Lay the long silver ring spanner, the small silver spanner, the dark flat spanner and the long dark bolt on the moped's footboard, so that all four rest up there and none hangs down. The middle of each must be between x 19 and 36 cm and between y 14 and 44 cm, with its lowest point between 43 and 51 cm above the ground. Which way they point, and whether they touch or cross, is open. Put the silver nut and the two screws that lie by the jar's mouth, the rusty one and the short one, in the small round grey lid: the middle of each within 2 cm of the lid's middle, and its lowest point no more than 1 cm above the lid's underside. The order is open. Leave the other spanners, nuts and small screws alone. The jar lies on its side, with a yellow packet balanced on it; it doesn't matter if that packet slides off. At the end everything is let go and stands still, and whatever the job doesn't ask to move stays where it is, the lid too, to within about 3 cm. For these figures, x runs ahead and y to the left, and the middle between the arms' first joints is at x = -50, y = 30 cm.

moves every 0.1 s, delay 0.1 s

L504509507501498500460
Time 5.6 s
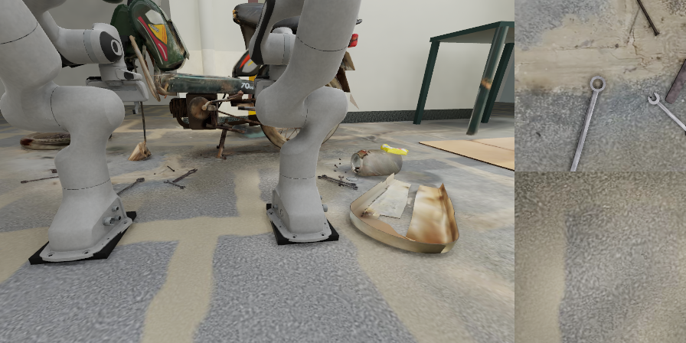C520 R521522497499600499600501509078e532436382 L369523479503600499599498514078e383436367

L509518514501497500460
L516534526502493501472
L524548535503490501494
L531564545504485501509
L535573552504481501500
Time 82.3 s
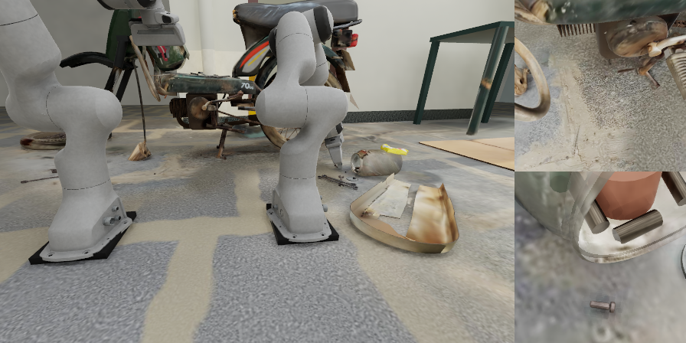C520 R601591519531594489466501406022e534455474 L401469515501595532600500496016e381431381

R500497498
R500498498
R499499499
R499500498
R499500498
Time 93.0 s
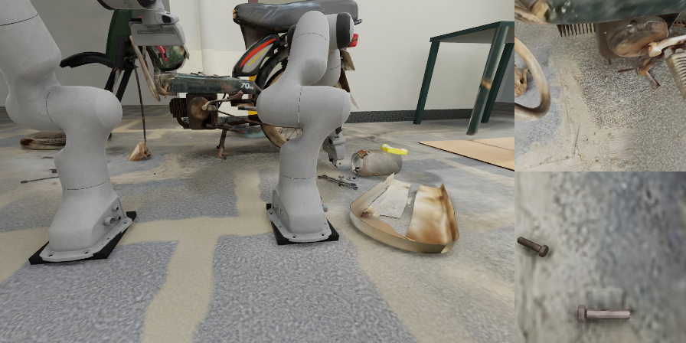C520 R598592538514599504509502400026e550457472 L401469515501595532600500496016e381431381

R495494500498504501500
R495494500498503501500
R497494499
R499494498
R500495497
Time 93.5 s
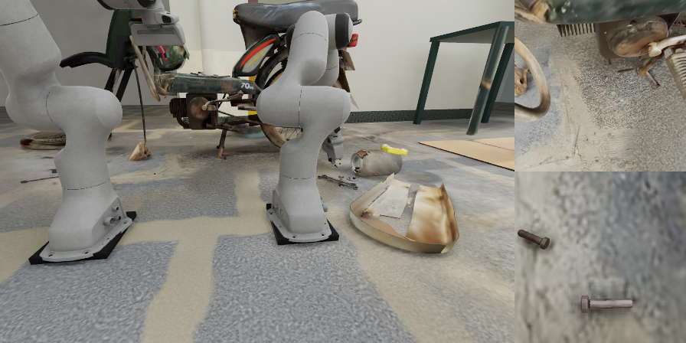C520 R597591539513599501506500400026e549457473 L401469515501595532600500496016e381431381

R501496497
R500498497
R499499497
R498500498
R498501498
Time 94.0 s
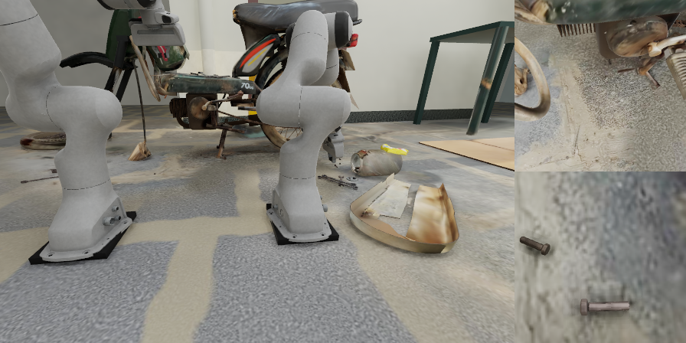C520 R597590539514599501505500400026e549456472 L401469515501595532600500496016e381431381

R498500498
R499500499
hold
hold
hold
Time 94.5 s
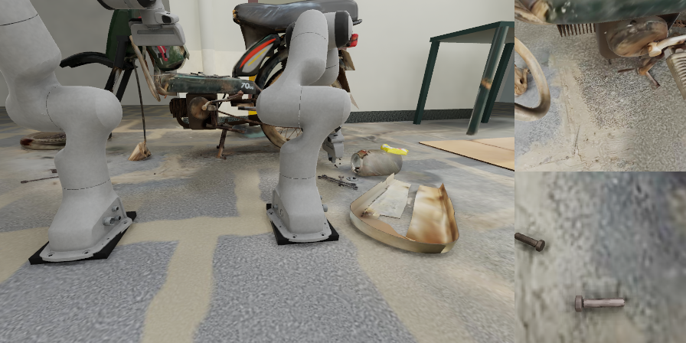C520 R597590538513599501505500400026e549456472 L401469515501595532600500496016e381431381

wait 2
R506503501500499500520
R512506501500499500520
R517509501500498500511
R521511501
R521514502
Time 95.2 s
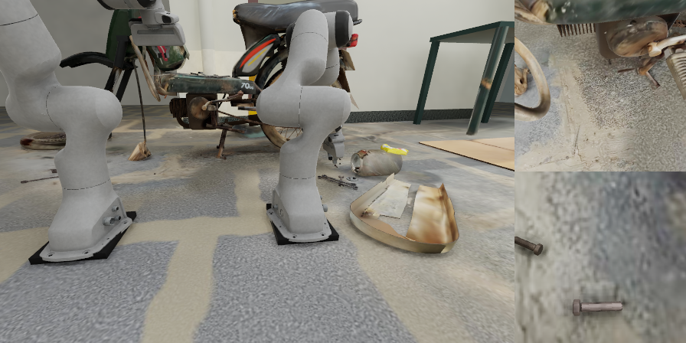C520 R598590537513599500506500400047e550456472 L401469515501595532600500496016e381431381

R519517504
R515518506
R511518508
R509517509
R508516509502498500500
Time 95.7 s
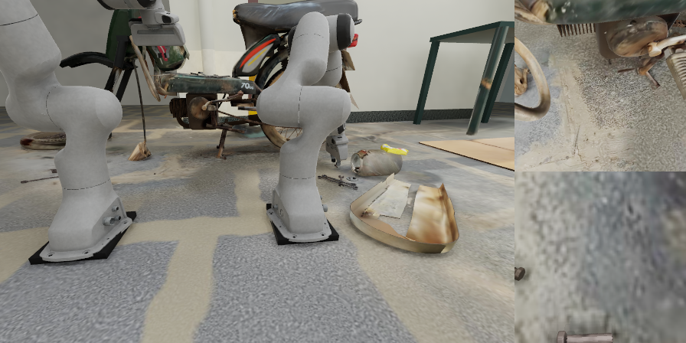C520 R602593536514599499506498400047e551458473 L401469515501595532600500496016e381431381

R507514508502498500500
R507513508502498500500
R507512508
R507510508
R507509508
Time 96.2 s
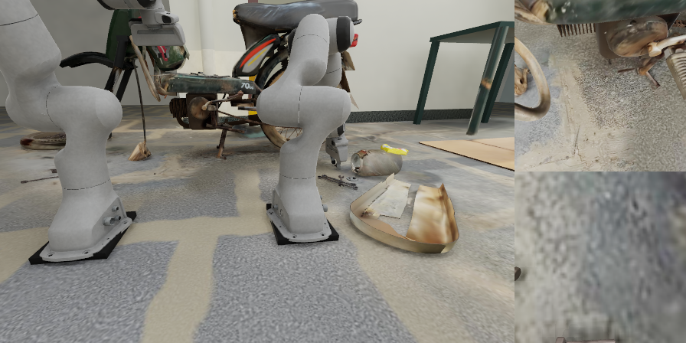C520 R602595536514599499506498400047e552460474 L401469515501595532600500496016e381431381

R507509508
R507509507
R506508506
R505507504
R502504503
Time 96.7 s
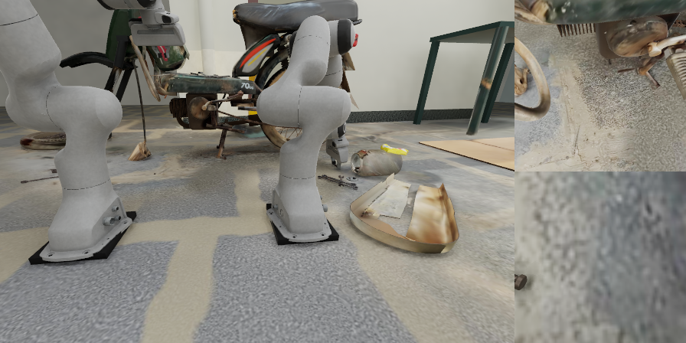C520 R603597538514599501508500400047e553461475 L401469515501595532600500496016e381431381

R500501502
R500500500
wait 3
R500498500
R500497500
R500497499
R499497499
R499497499
R499497499
R499497499
R499497499
R499497499
R499497499
R499497499
R499497499
R499497499
R499498498
R499498498
R498499498
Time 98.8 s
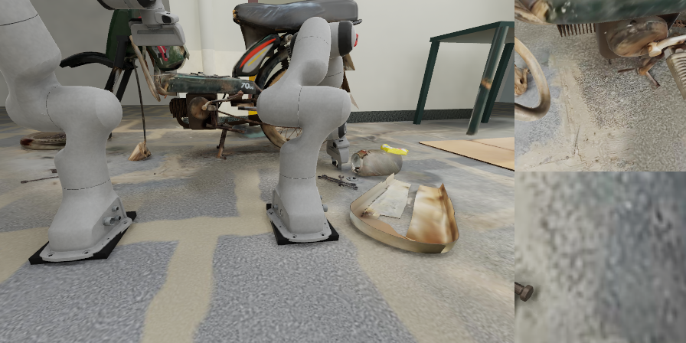C520 R604597539514599502508501400046e554462475 L401469515501595532600500496016e381431381

R498500497
R498500497
R498500497
R499500498
hold
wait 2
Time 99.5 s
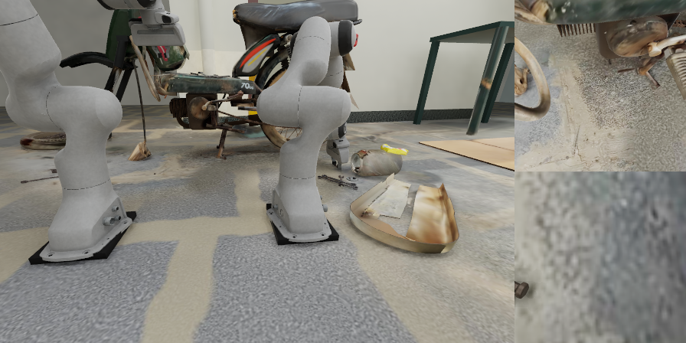C520 R603597538513599501508500400046e554462475 L401469515501595532600500496016e381431381

R499500500
R498500501
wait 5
R500500500500500500495
R500500500500500500495
R501500500500500500495
R501500500500500500495
R501500500500500500495
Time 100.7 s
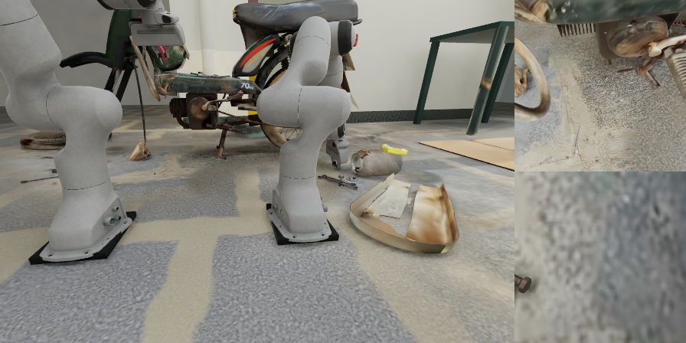C520 R603597538513599501508500400035e554462475 L401469515501595532600500496016e381431381

R501500500500500500495
R501500500500500500495
R501500500500500500495
R501500500500500500495
R500500500500500500508
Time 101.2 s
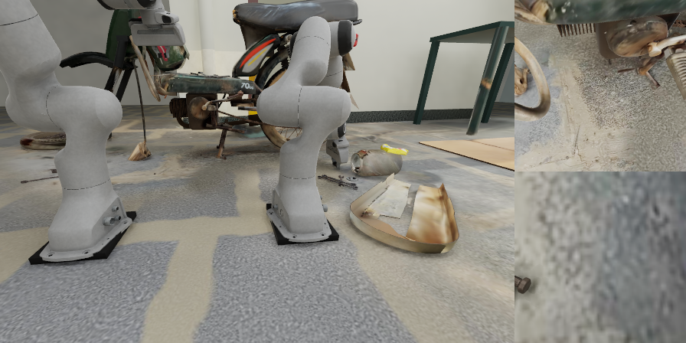C520 R603597538513599501508500400029e554462475 L401469515501595532600500496016e381431381

hold
hold
hold
R499488499
R497476499
R494468483
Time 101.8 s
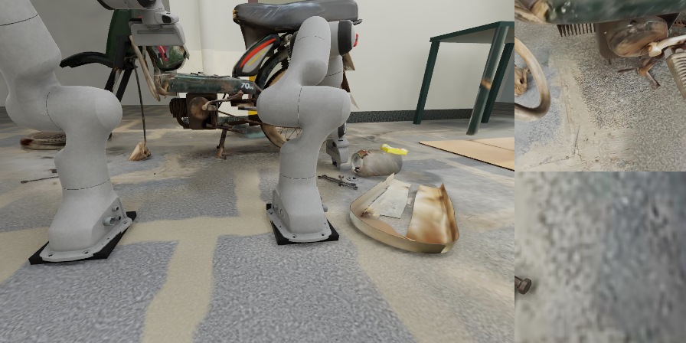C520 R603595539513599501508500400029e553460473 L401469515501595532600500496016e381431381

R490465467
R489479440500498500500
R490493419
R494499414501497499500
R497500416502496499500
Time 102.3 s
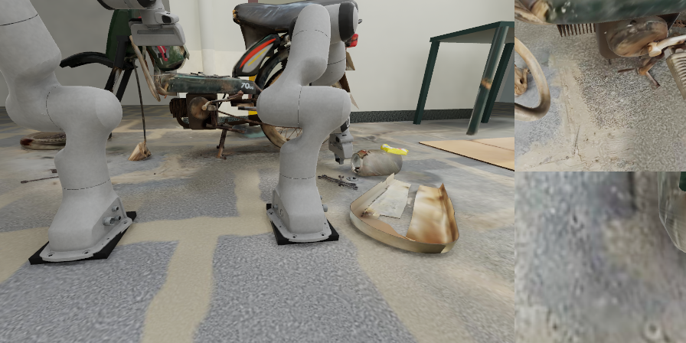C520 R602589520513599499507498400029e551451465 L401469515501595532600500496016e381431381

R501497431502496499500
R503494443503496499500
R506496459503497498500
R507500469503497498500
R508506481503497498500
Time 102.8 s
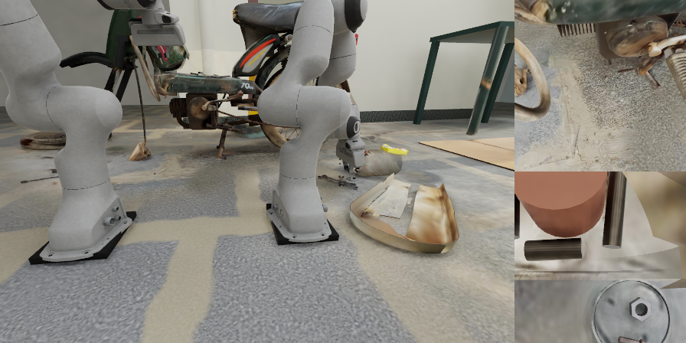C520 R604589497512599499508498400029e554446458 L401469515501595532600500496016e381431381

R508510489503497498500
R507513497503497498500
R506515501502497498500
R504516503502497498500
R504516505502497498500
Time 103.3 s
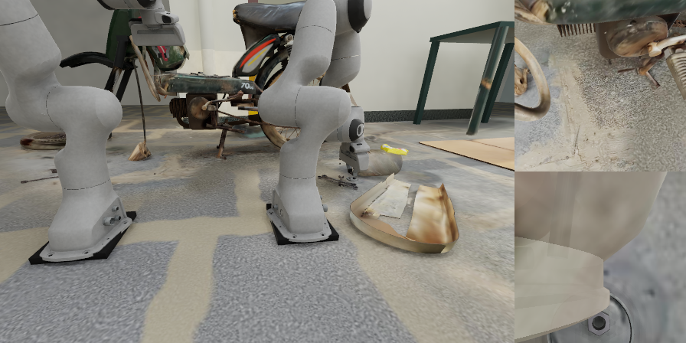C520 R606592493512599499508498400029e556447457 L401469515501595532600500496016e381431381

R505515506502497498500
R506513506502497498500
R507512507502497498500
R507511507503497498500
R507509507503498499500
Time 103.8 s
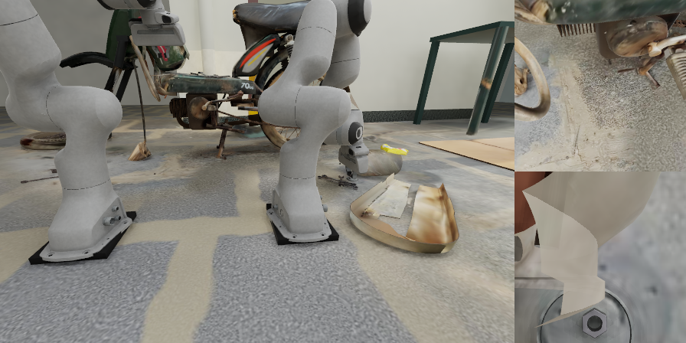C520 R605594493512599499509498400029e557448459 L401469515501595532600500496016e381431381

R507508507503498499500
R507507507502498499500
R507507507502497498500
R506507507502497498500
R505507505502498499500
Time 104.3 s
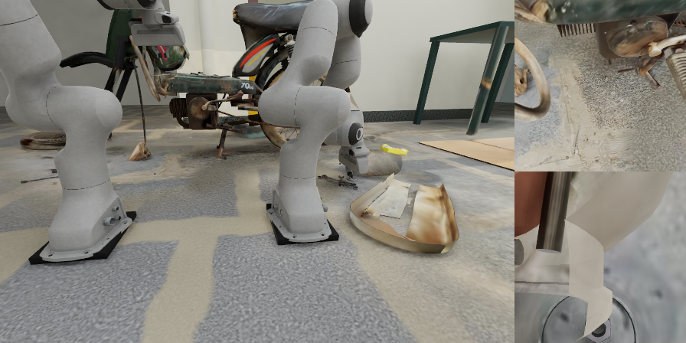C520 R606595494513599501510499400029e559449459 L401469515501595532600500496016e381431381

R504505503
R503503501
hold
hold
hold
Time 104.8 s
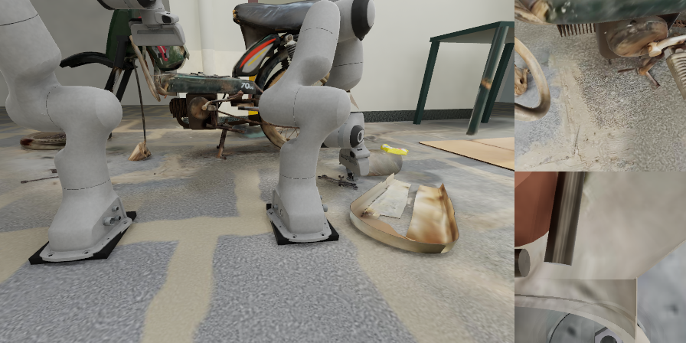C520 R607596494513599502511500401029e561450459 L401469515501595532600500496016e381431381

hold
R499497500500500500514
R499495500500500500511
R497487500500500500506
R494479500
R488463500
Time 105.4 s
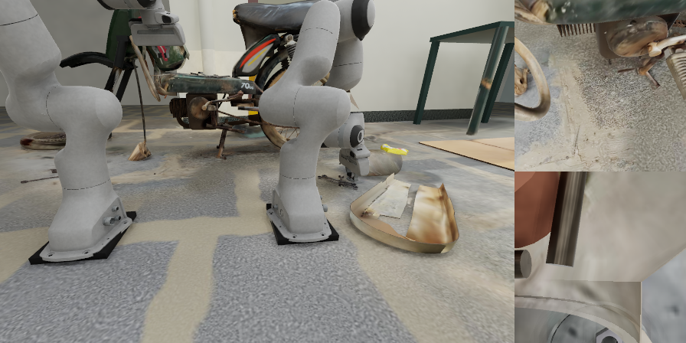C520 R607595495513599502511501401040e559449458 L401469515501595532600500496016e381431381

R481449498
R474443496
R468442494
R469452493499502502500
R472463491499503502500
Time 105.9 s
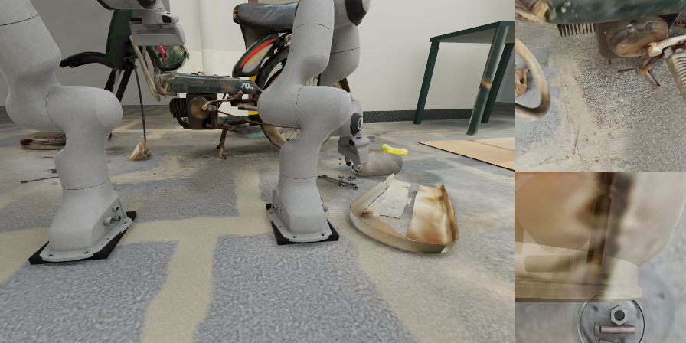C520 R604581497515599503514501401040e552441451 L401469515501595532600500496016e381431381

R478476491499503502500
R483486491499503503500
R486492492498503503500
R488494492498503503500
R489495493498503502500
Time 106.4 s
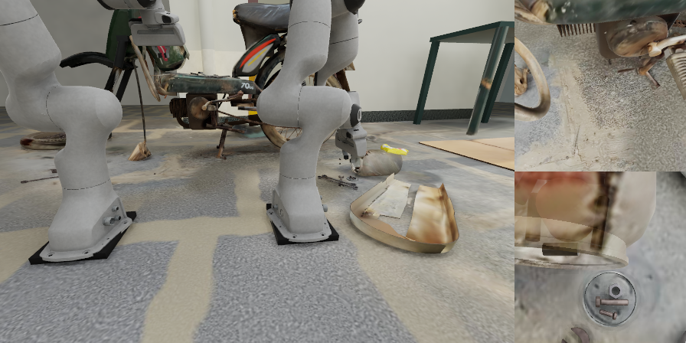C520 R601576496515599503514501401040e547437444 L401469515501595532600500496016e381431381

R489494494499503502500
R490494495499503502500
R492495497
R496496498
R499498499
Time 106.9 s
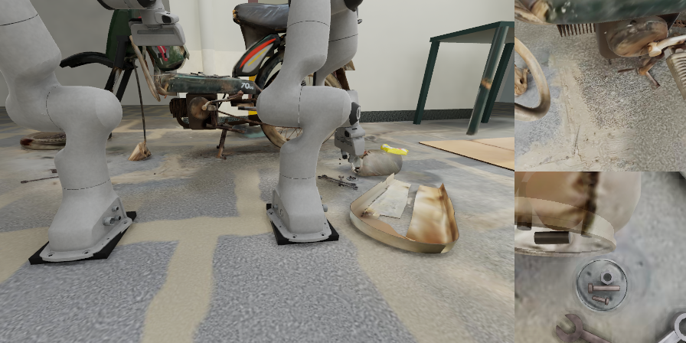C520 R598575494513599501511500401040e546436442 L401469515501595532600500496016e381431381

hold
R502502500
R501502501
R501502501
R501502501
R501502501
R501502501
R501502501
R501502501
R501502501
R502502501
R502501502
R502500502
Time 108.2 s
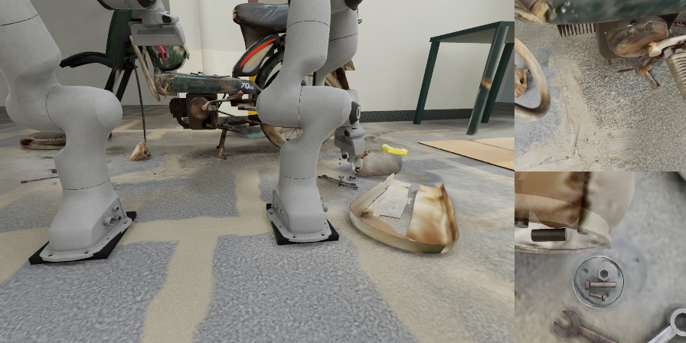C520 R598575494513599501510500401040e546436442 L401469515501595532600500496016e381431381

R502500502
R501500502
hold
hold
hold
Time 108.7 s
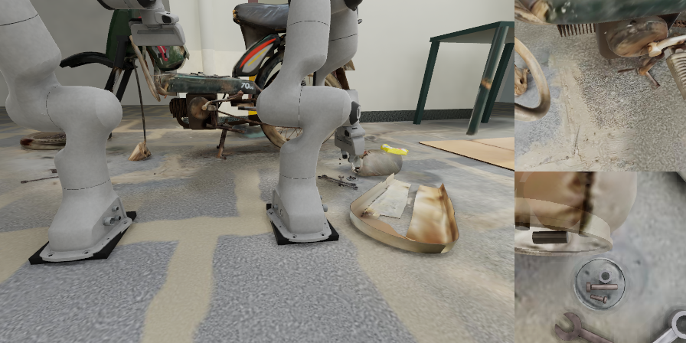C520 R599575494513599501510500401040e546436442 L401469515501595532600500496016e381431381

hold
hold
hold
hold
hold
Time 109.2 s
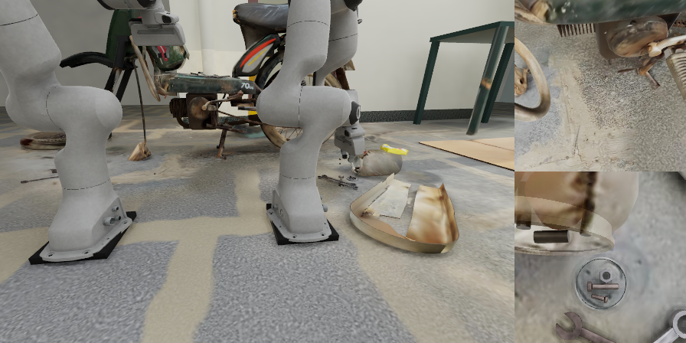C520 R599575494513599501511500401040e546436442 L401469515501595532600500496016e381431381

hold
hold
hold
hold
hold
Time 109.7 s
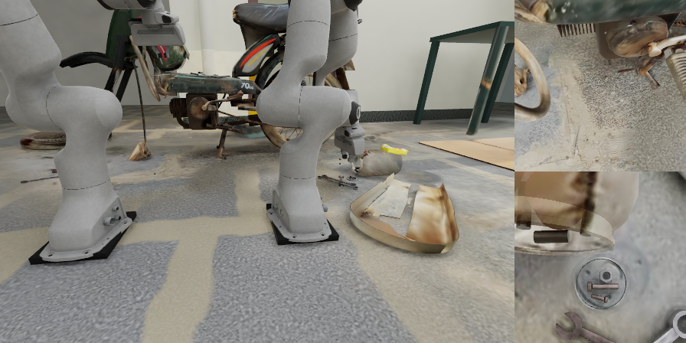C520 R599575494513599501511500401040e546436442 L401469515501595532600500496016e381431381

done
